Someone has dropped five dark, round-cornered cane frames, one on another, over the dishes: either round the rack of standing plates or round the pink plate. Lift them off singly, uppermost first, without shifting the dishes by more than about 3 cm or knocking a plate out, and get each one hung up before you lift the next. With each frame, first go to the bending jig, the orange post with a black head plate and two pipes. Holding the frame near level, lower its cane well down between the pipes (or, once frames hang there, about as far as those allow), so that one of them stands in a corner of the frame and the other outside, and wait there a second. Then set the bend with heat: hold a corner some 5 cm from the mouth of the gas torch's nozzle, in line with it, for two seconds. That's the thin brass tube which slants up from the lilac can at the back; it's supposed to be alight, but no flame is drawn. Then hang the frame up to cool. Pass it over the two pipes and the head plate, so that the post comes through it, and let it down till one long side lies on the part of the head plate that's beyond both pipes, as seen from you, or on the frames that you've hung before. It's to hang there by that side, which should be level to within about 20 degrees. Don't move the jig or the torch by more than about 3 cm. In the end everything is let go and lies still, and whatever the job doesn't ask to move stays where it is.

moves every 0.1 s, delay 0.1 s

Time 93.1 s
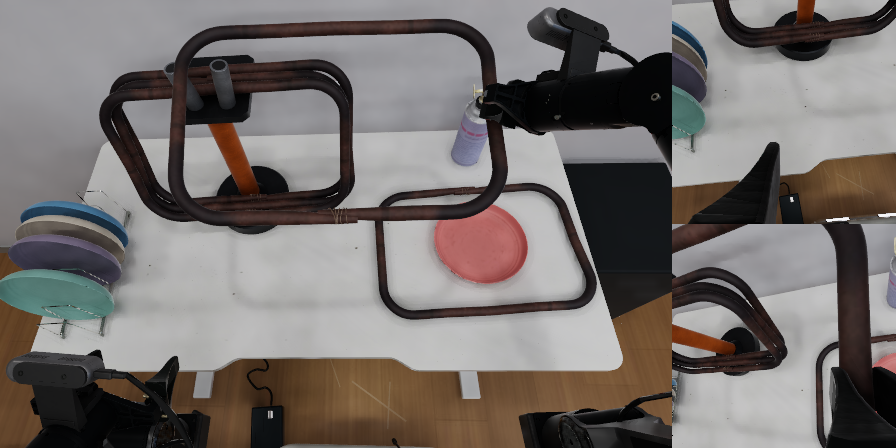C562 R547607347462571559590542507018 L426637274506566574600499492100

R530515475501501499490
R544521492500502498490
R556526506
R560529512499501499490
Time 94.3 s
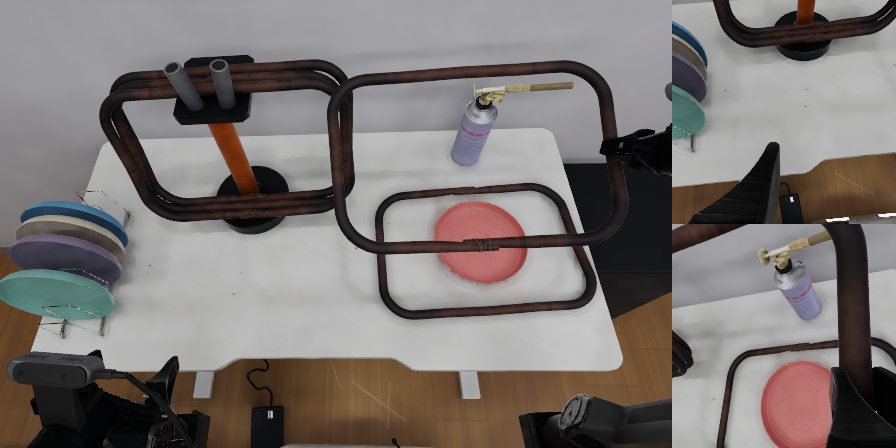C562 R602632351466568565592537510018 L426637274506566574600499492100

R540527515513493509490
R528526515512493509490
R508523514508494509490
R493520514505494510490
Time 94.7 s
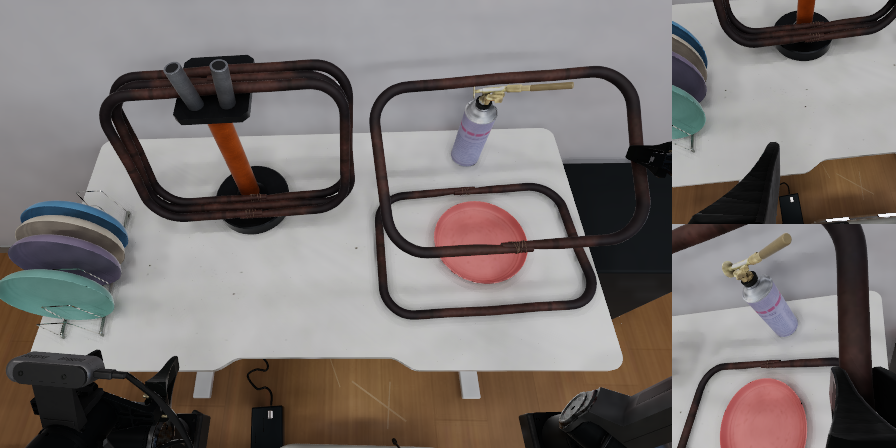C562 R618644357462559571591537518018 L426637274506566574600499492100

R486512509502495509490
R485506507501496509490
R486501503501497508490
R488498500501497507490
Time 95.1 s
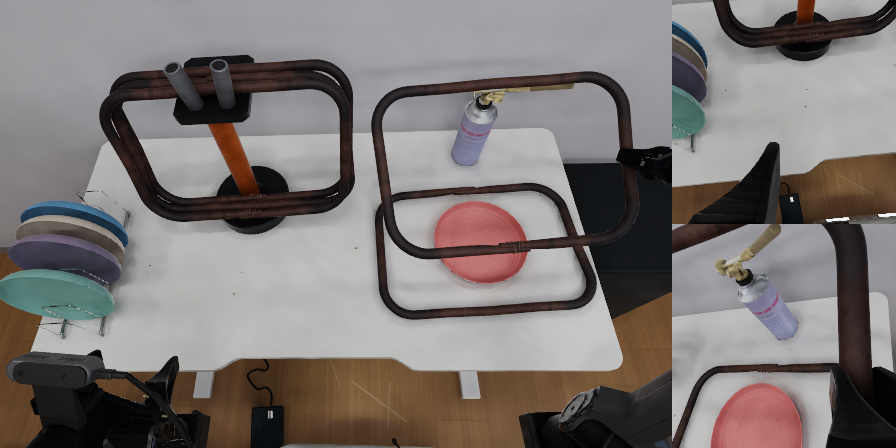C562 R618650361459556571590539521018 L426637274506566574600499492100

R490497498501498507490
R490497498501498507490
R490497498500498507490
R490497497500498507490
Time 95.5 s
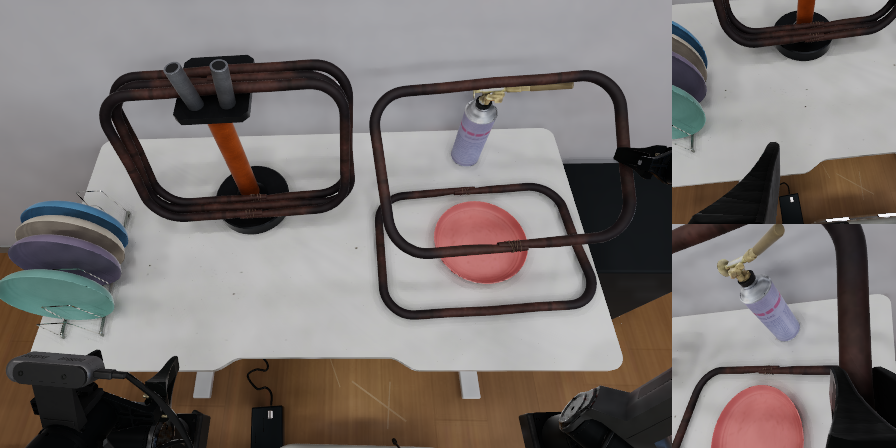C562 R618650361458556572589539521018 L426637274506566574600499492100

R490497497500498506490
R492498497500498505490
R495500497500499504490
R497501498
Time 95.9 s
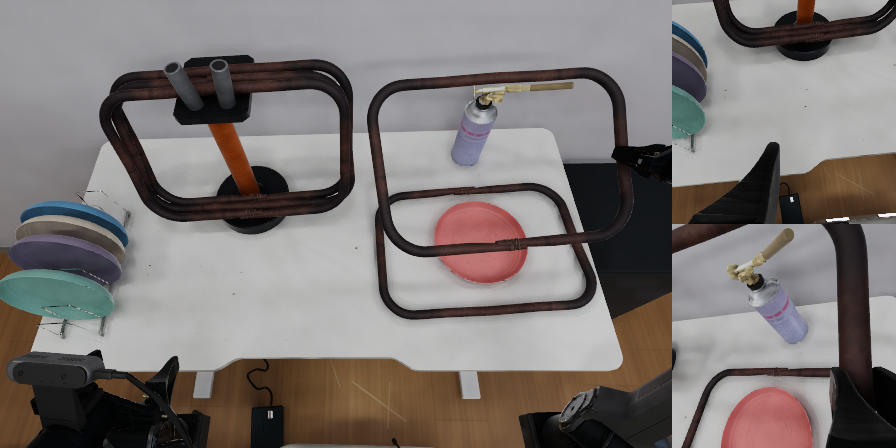C562 R616648361455553572587543523018 L426637274506566574600499492100

R499502498
hold
hold
hold
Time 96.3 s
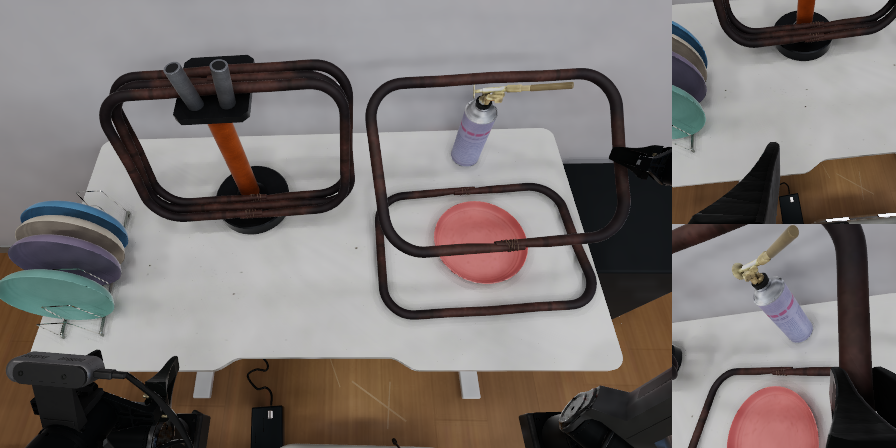C562 R615649361454553571586545523018 L426637274506566574600499492100

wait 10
R493497498
R485493495
R467485488501499498490
R453476484503499496490
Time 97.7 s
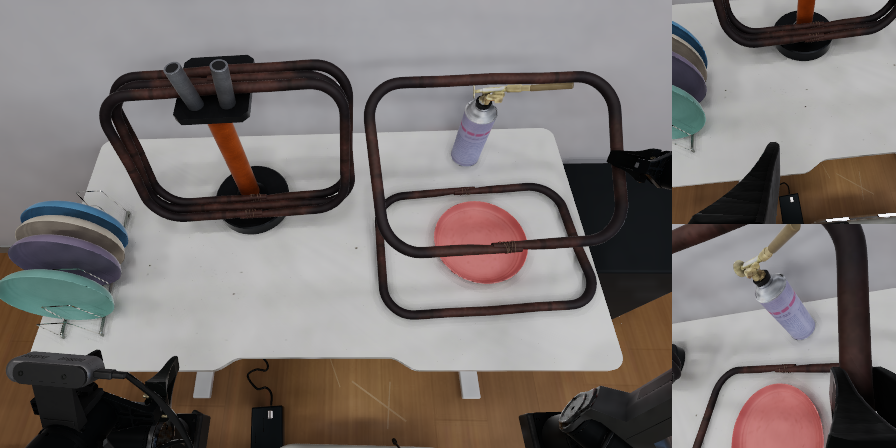C562 R613649359454553571586546522018 L426637274506566574600499492100

R440471480504499494490
R435470477504499494490
R434471475504501494490
R435473474504502495490
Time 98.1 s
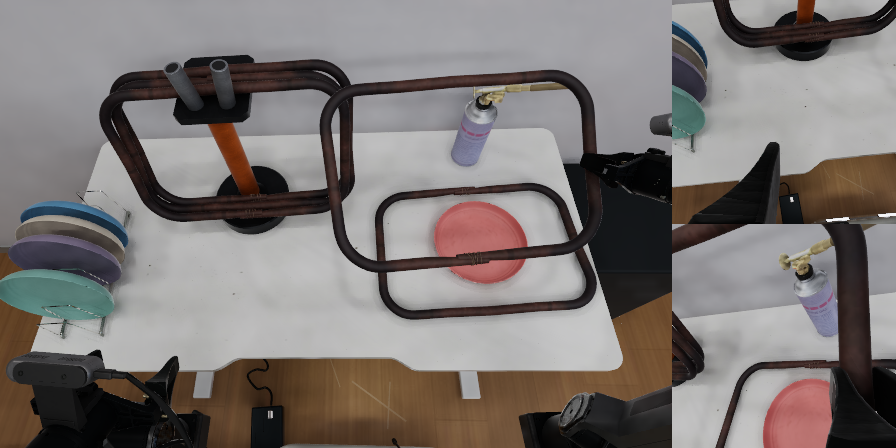C562 R594640351455553572588541524018 L426637274506566574600499492100

R435475474505503496490
R436475474505503496490
R437477475505503497490
R439478476506504497490
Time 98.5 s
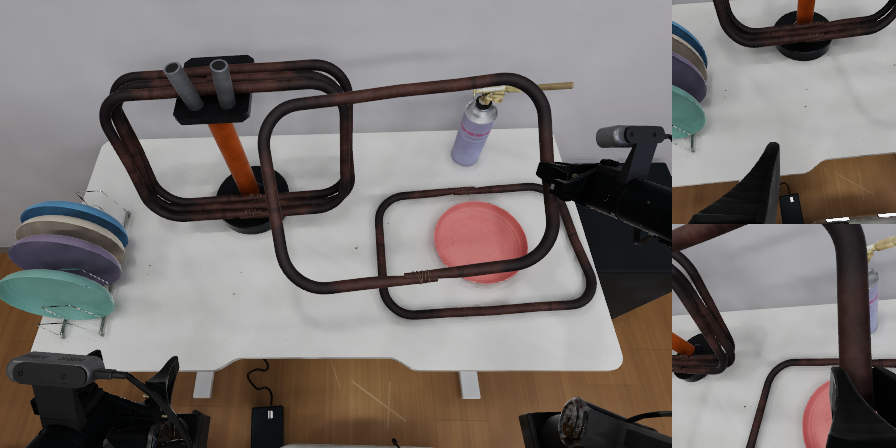C562 R571632342458552575590535526018 L426637274506566574600499492100

R442481482506505499490
R445482488506505500490
R447483500505506501490
R448483508505507502490
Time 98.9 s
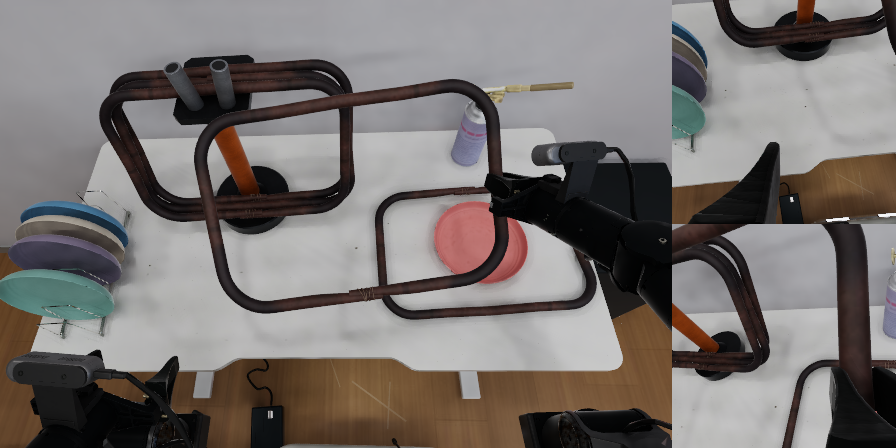C562 R549628335459549577590532528018 L426637274506566574600499492100

R446481514507508503490
R443479519509509504490
R441476521511509507490
R440473523513508507490
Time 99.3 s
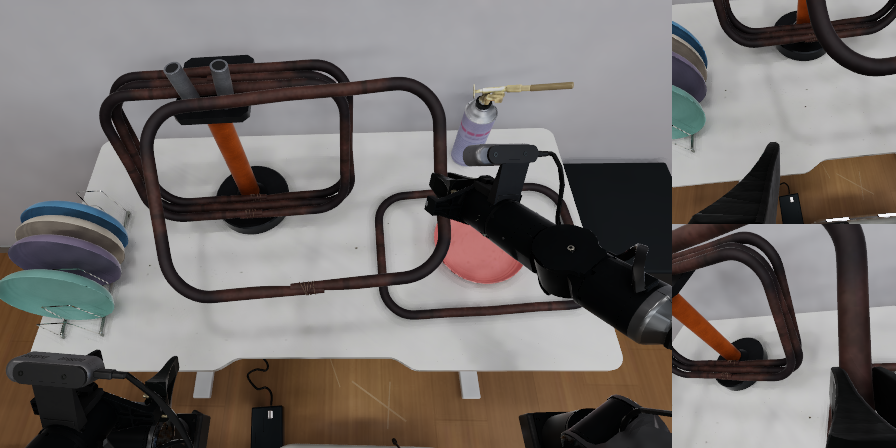C562 R529627336460547579590535525018 L426637274506566574600499492100

R442470527514507508490
R445469530515506509490
R453470539515505509490
R458470545516505508490
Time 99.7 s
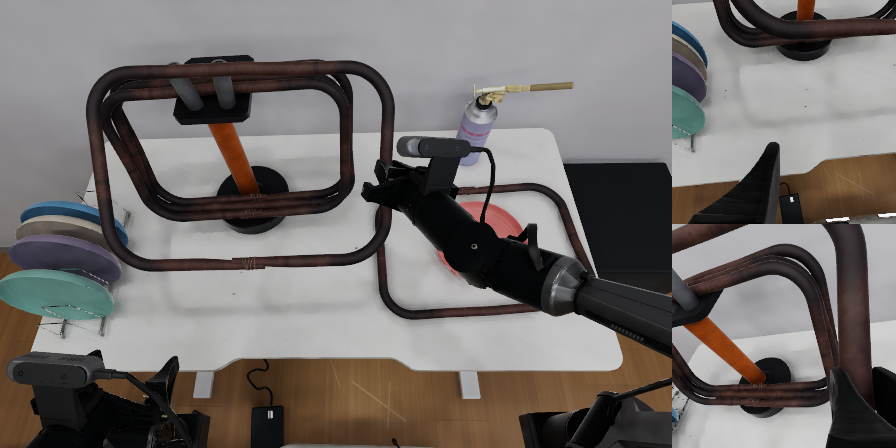C562 R509627343461540583589539523018 L426637274506566574600499492100

R465473549516504507490
R470475551516503506490
R478484543515502504490
R487492536514502502490
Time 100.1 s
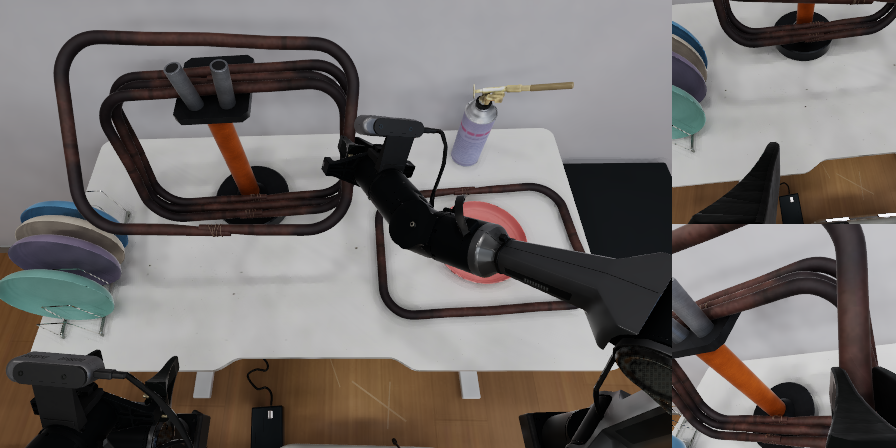C562 R496628356460532586587542524018 L426637274506566574600499492100

R494501524514502499490
R498505515514502498490
R500505509515502497490
R501506506515502496490
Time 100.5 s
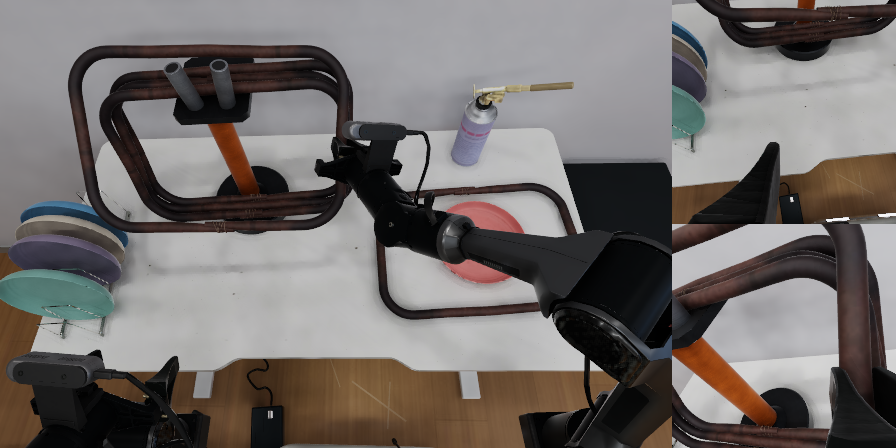C562 R494638362461531587589538526018 L426637274506566574600499492100

R501504506516502496490
R501501506516502497490
R500496507516501498490
R499498506515500498490
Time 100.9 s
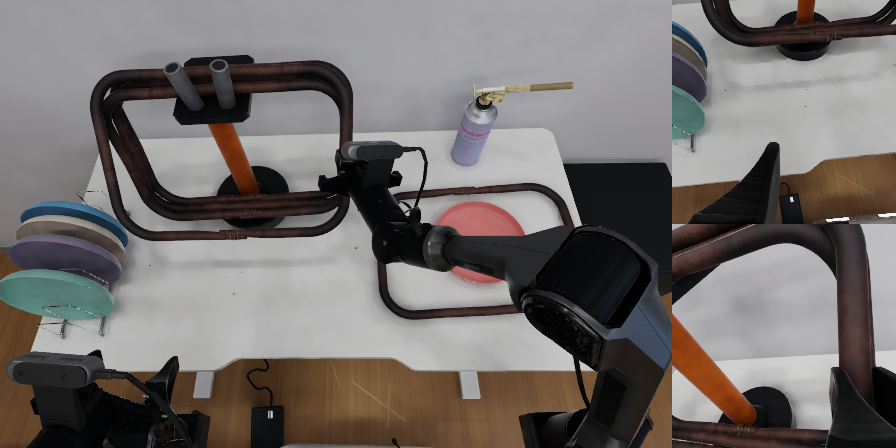C562 R495646362465527590591532526018 L426637274506566574600499492100

R500499507514500498490
R500502506513500498490
R500502505511499498490
R500501504509499498490
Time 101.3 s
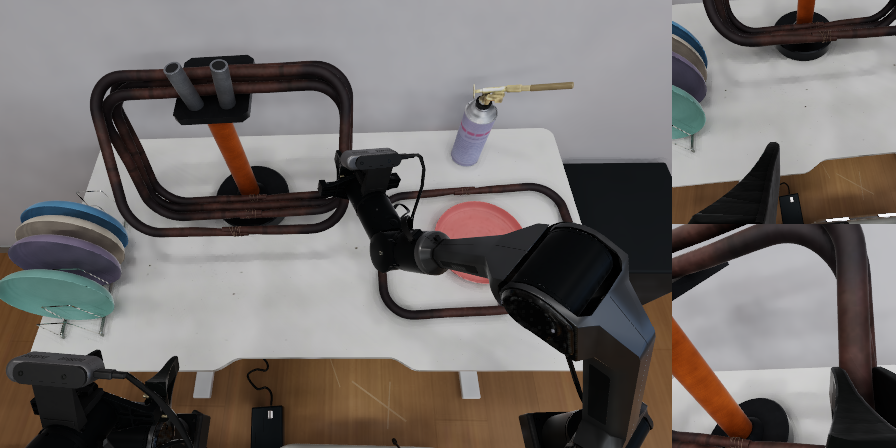C562 R495648364465519592591530529018 L426637274506566574600499492100

R500500503507499498490
R500499502506499498490
R500498502505499498490
R500498502505499498490
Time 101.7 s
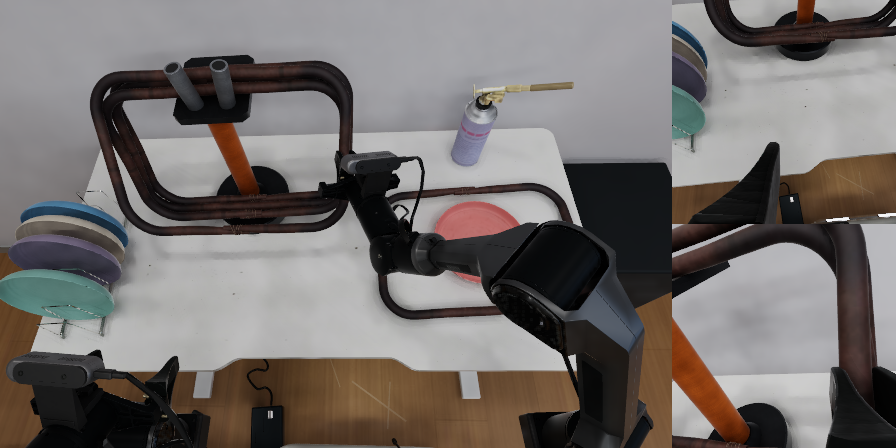C562 R495648364465516592591529530018 L426637274506566574600499492100

R500498502504499498490
R500498502504499498490
R500498501504499498490
R500497501503499498490
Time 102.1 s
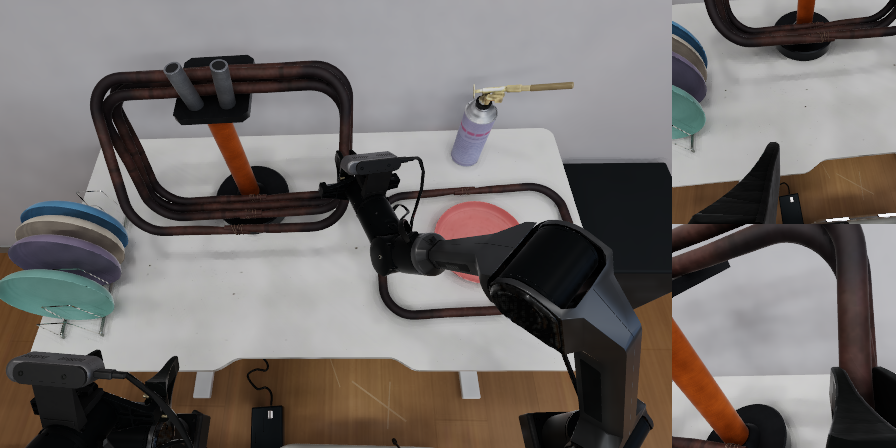C562 R495649365465514592591528530018 L426637274506566574600499492100

R500497500
R499497500
R499497500
R499497500
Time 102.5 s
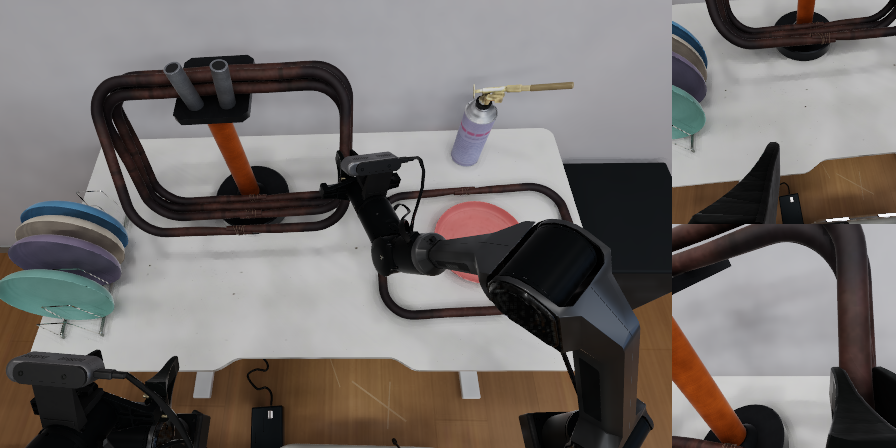C562 R495649365464514592591526531018 L426637274506566574600499492100

R499497500
R499497500
R499497500
R499498500
R499498500
R499498500
R499498500
R499498500
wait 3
R500499500500500500525
R500499500500500500525
R499499500500500501520
hold
hold
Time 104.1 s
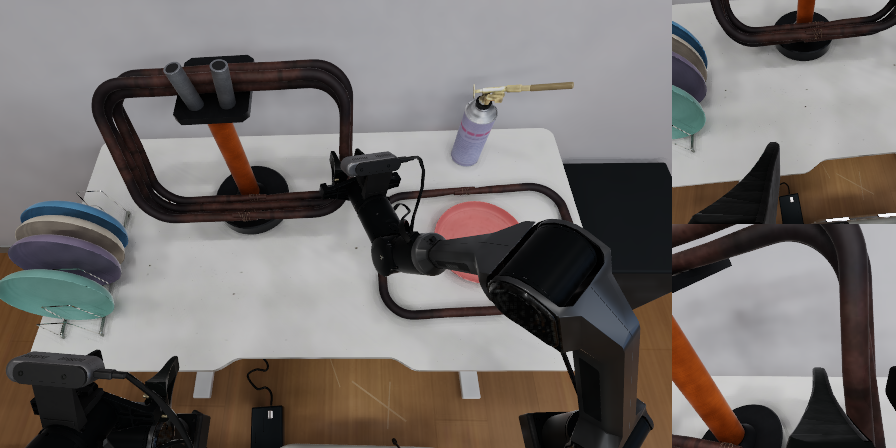C562 R495649365464513592591525531041 L426637274506566574600499492100

hold
hold
R500499499
hold
R502499495
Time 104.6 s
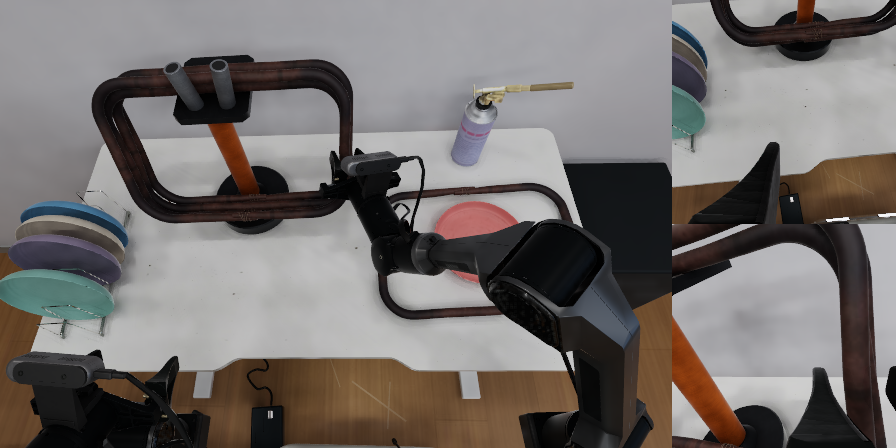C562 R495649365464513593591526531041 L426637274506566574600499492100

R504499490499499499500
R510495479498498497500
R514494468497497496500
R524496464494497493500
